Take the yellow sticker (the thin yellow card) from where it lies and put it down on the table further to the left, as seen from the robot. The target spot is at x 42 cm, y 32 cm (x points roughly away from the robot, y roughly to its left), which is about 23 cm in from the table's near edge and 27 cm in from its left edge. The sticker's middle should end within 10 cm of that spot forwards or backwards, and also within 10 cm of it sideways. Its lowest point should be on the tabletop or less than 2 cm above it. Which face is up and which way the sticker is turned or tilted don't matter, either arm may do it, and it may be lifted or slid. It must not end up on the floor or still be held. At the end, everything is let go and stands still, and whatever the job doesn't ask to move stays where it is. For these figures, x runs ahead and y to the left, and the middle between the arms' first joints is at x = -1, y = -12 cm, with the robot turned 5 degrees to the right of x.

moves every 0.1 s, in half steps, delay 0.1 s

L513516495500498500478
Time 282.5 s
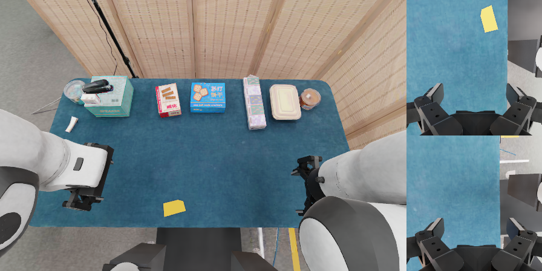C568 R564619258499600498494498400085e558533141 L438619264501600499495499400085e433534146

L526532487500496500478
L553566477500490500478
L577596465500484500493
L598624454500476500500
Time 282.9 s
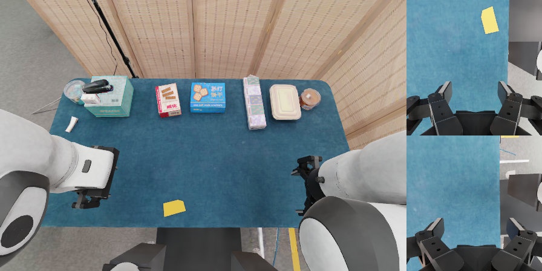C568 R564619258499600498494498400085e558533141 L442623263501600499497499400063e433534146

L608640446500472500500
L609648445500468500500
L608650446498466501500
L600654452498468501500
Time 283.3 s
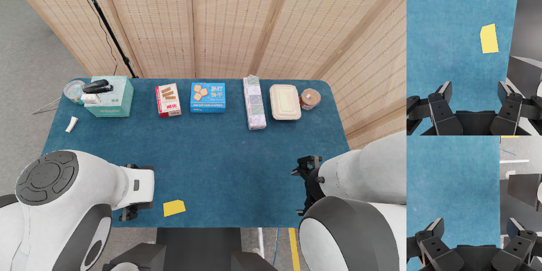C568 R564619258499600498494498400085e558533141 L457641256501600501510501400063e434534148

L592656456496472501500
L574654462494478499500
L561650465492484499500
L543636474492490499500
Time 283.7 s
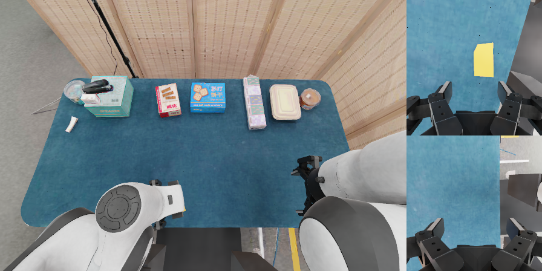C568 R564619258499600498494498400085e558533141 L471664250499600504523504403063e438529163

L531622478490492497500
L520598484490494497500
L510580490492494499500
L505550496493496501500
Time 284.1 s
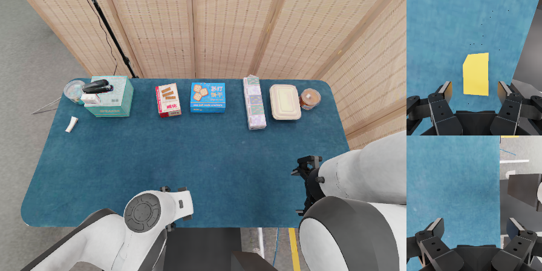C568 R564619258499600498494498400085e558533141 L474677247500600502524502403063e443526182

L506530501
L507516502
L507508502
L506508501
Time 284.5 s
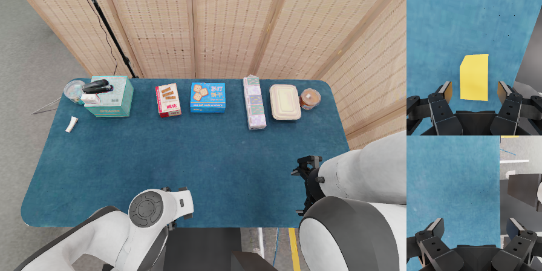C568 R564619258499600498494498400085e558533141 L474681247500600500525500403063e445526190

L504508499
L504508499
L503508498
L503510498
L503510498
L502510499
L502510499
L502510499
L502510499
L503510498
L503510498
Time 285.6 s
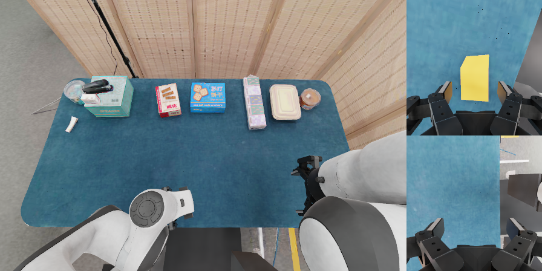C568 R564619258499600498494498400085e558533141 L474681247500600501525501403063e445526190

L504508499
L503506500
L503506500
L503504500
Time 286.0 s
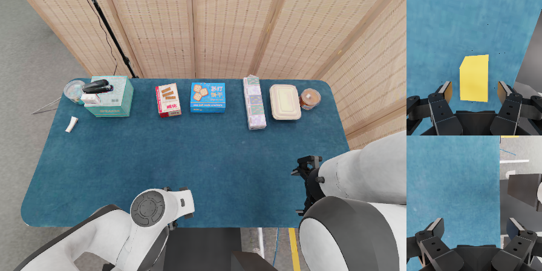C568 R564619258499600498494498400085e558533141 L474682247500600500526500403063e445526191

L503504500
L503504500
L503506500
L502506499
L502506499
L503504500
L503504500
L503504500
L500510500
L500516500
L500516500
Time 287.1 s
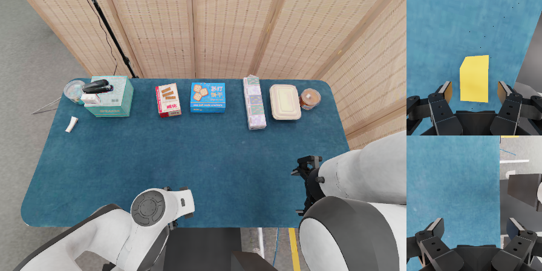C568 R564619258499600498494498400085e558533141 L474682248500600500525500403063e446527192

L500520500
L500522500
L503520500
L503522500
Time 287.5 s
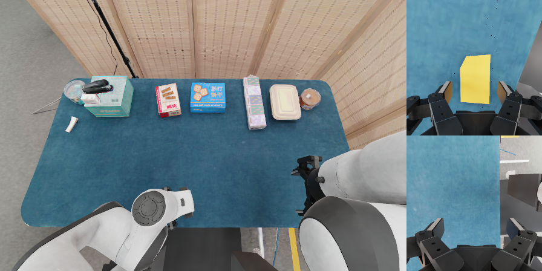C568 R564619258499600498494498400085e558533141 L474685248499600500525501403063e446527196

L503522500
L503520500
L503520500
L501522502
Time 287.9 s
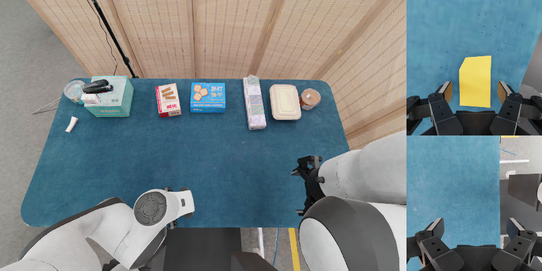C568 R564619258499600498494498400085e558533141 L474687247499600500525501403063e445528201

L498518501
L497518502
L497516502
L500512503
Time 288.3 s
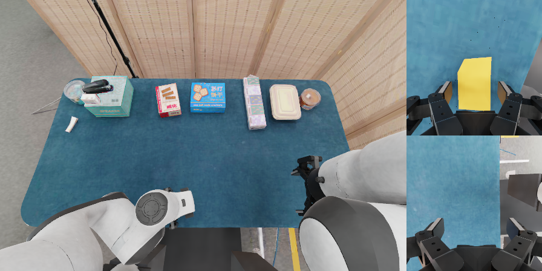C568 R564619258499600498494498400085e558533141 L474689247500600500525500403063e445529204

L501508502
L503506500
L504504499
L504502499
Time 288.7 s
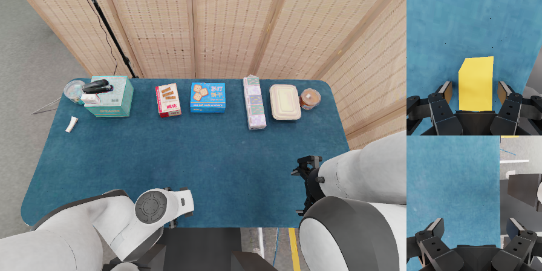C568 R564619258499600498494498400085e558533141 L474690248500600500526500403063e444529207

hold
hold
hold
hold
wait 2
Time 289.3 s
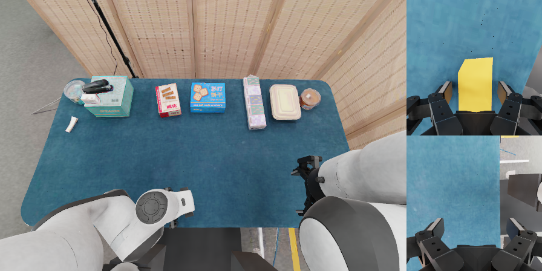C568 R564619258499600498494498400085e558533141 L474690248500600500525500403063e445530207

hold
hold
hold
hold
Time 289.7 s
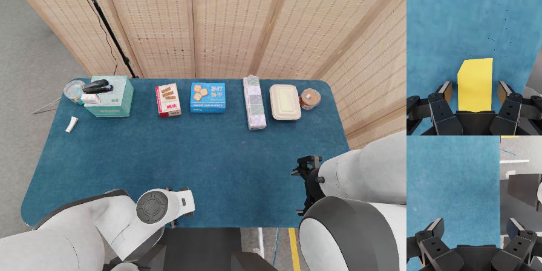C568 R564619258499600498494498400085e558533141 L474690248500600500526500403063e445530207

hold
L498502501
L498504501
hold
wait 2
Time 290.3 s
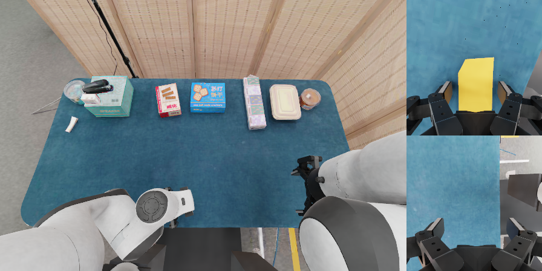C568 R564619258499600498494498400085e558533141 L474691248500600499526500404063e445530208

hold
hold
hold
hold
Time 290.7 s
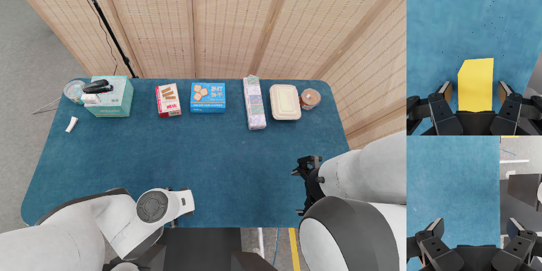C568 R564619258499600498494498400085e558533141 L474691248500600500526500403063e445530208

hold
L500498500500500500475
L500498500500500500475
L500498500500500500475
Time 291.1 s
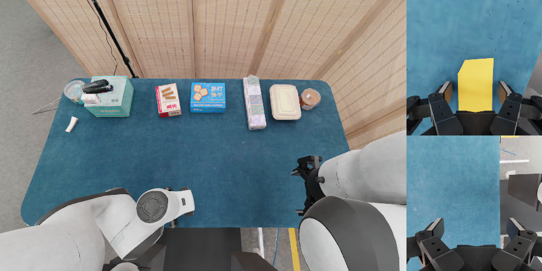C568 R564619258499600498494498400085e558533141 L474690248500600500525500403050e445530208

L500500500
L500500500500500500504
hold
hold
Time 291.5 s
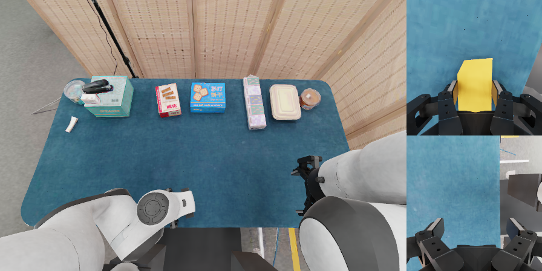C568 R564619258499600498494498400085e558533141 L475690247500600500525500403047e445530207

hold
hold
hold
L500498500500500500489
L500498500500500500489
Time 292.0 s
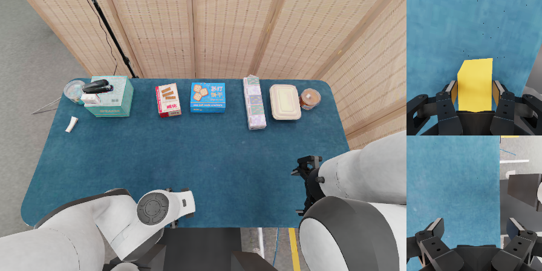C568 R564619258499600498494498400085e558533141 L475690247500600500525500403049e445530207

L500498500500500500489
L499498498500500500493
L499498498500500500493
L499498498500500500493
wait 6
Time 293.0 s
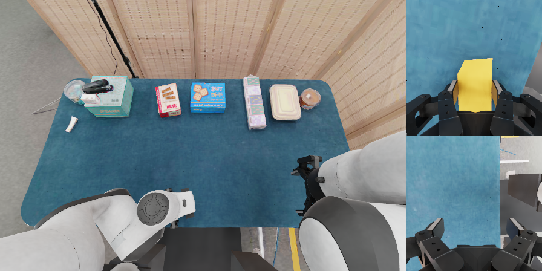C568 R564619258499600498494498400085e558533141 L475690247500600500525500403045e445530207

L496498501
L496498501
L496498501
L496498501
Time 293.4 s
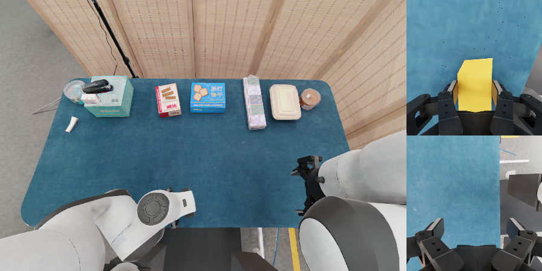C568 R564619258499600498494498400085e558533141 L475690247500600500526500403045e445530207

L496498501
L496498501
L496498501
L497498500
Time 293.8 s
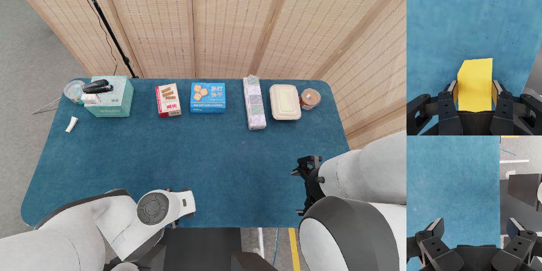C568 R564619258499600498494498400085e558533141 L475690247500600500525500403045e445530207

L497498500
hold
hold
hold
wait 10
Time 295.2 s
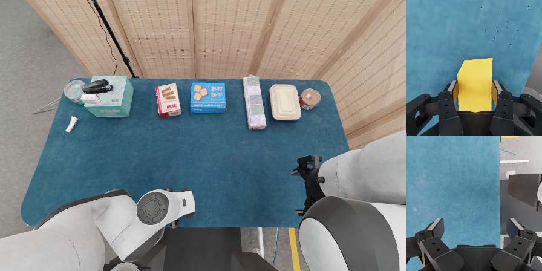C568 R564619258499600498494498400085e558533141 L475690247500600500525500403045e445530207

hold
hold
hold
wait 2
L498480501500500500460
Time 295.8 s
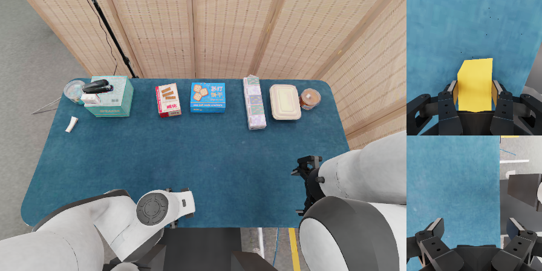C568 R564619258499600498494498400085e558533141 L475690247500600500525501403045e445529206

L498460501
L477432513
L454408523
L412408543507502502490
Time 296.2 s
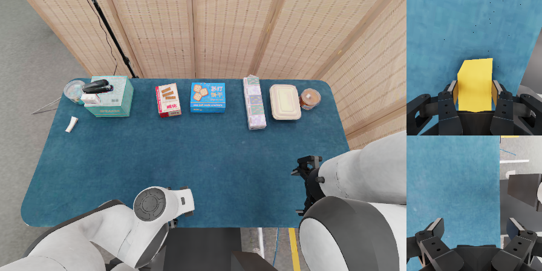C568 R564619258499600498494498400085e558533141 L473684248501600497525497403045e445528196

L383418556507502502490
L357446561
L344474561
L340494562
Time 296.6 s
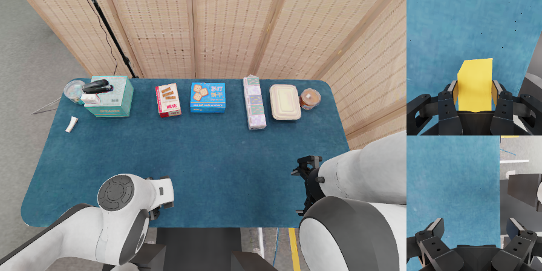C568 R564619258499600498494498400085e558533141 L457674256500600501524501403045e442526181

L341506563
L346508570
L351512579
L352518583494500499490
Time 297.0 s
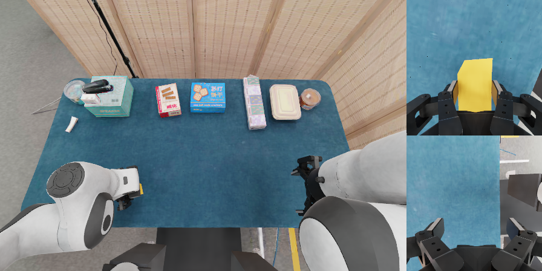C568 R564619258499600498494498400085e558533141 L433671263499600503525503403045e439526182

L348524585492500499490
L346532585492502499490
L343536585492502499490
L351546579493502501490
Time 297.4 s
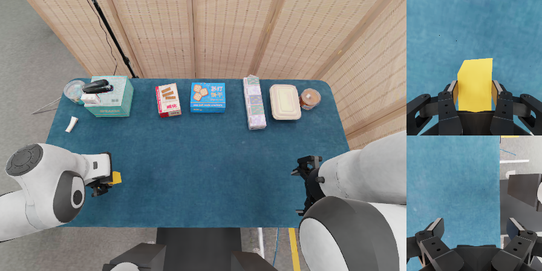C568 R564619258499600498494498400085e558533141 L408669275501600504525504403045e432526194

L360556571491502502490
L383570558491502502490
L403582548491502502490
L432586536491502502490
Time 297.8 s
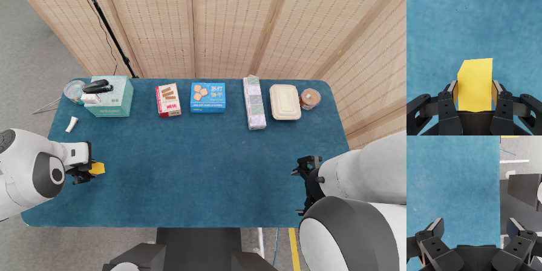C568 R564619258499600498494498400085e558533141 L392673282501600503526502403045e425529206

L453586527494502502490
L468576520
L474566515
L477554513
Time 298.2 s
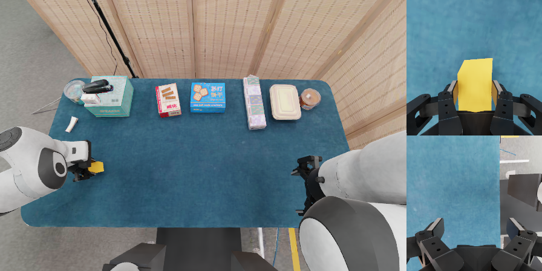C568 R564619258499600498494498400085e558533141 L389681284502600501525500403045e421533214

L477548513
L479542512
L479542512
L479540512
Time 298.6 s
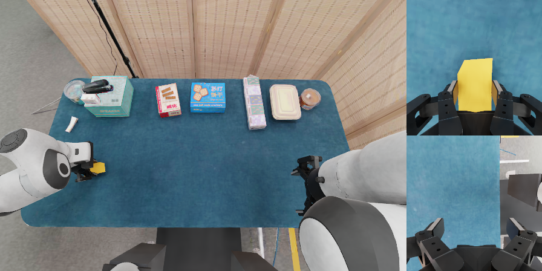C568 R564619258499600498494498400085e558533141 L389683284502600501525500403045e420534216

L479540512
L479538512
L480536513
L480534513
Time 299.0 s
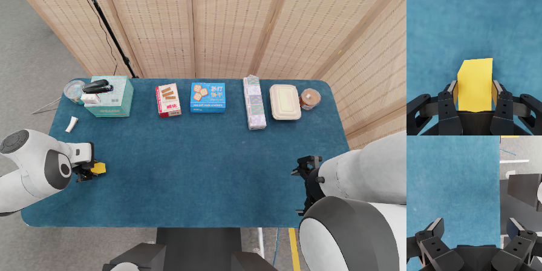C568 R564619258499600498494498400085e558533141 L389684284501600501525500403045e420534217

L480532513
L479532512
L480532510
L482532506
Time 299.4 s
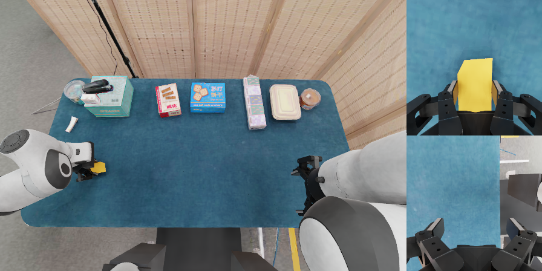C568 R564619258499600498494498400085e558533141 L388685285501600501525501403045e419535218

L484530505
L484528502
L484526502
L486524501
